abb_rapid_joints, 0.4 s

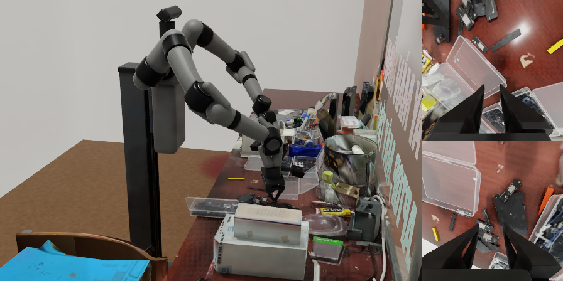R joints -48 41 -67 -75 85 51 4, 465 -185 46, 4 26 -96, 28 -93 -24, 47. L joints -50 33 -78 -99 -25 18 -50, 455 0 79, 12 -24 -96, -75 62 -25, 29. Torso joints 680. Base. Camera 565 -1764 824, -19 92 -34, 98 20 0
T_ROB_R: MoveAbsJ [-47.7,40.5,-67.1,-75.5,85.2,50.9,4.1], vmax, fine, tool0;
T_ROB_R: g_MoveTo 46.6;
T_ROB_L: MoveAbsJ [-49.7,33.3,-78.1,-98.9,-24.7,17.7,-49.8], vmax, fine, tool0;
T_ROB_L: g_MoveTo 29.4;
Set_torso [680.0];
Set_base [0.0,0.0,0.0];

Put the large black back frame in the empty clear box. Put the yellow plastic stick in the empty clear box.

T_ROB_R: MoveAbsJ [-52.2,35.7,-70.4,-71.0,70.8,57.6,-1.3], vmax, fine, tool0;
T_ROB_R: g_MoveTo 70.4;
T_ROB_L: MoveAbsJ [-53.5,34.9,-86.1,-102.7,-30.8,11.6,-52.8], vmax, fine, tool0;
T_ROB_L: g_MoveTo 34.1;
Set_base [-0.2,0.0,0.0];
